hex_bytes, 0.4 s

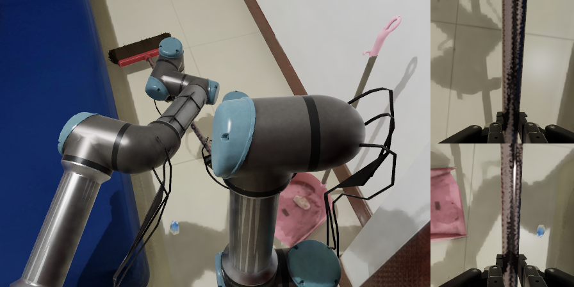R 25 1143 648, -10 99 -4, -92 -10 -38, 21. L -144 1267 1012, -2 99 11, -91 3 -42, 22. Camera 1458, 0 84 54, 100 0 0

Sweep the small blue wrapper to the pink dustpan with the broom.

8C458434582E96C704FFF9806A95937F59676D0FF9
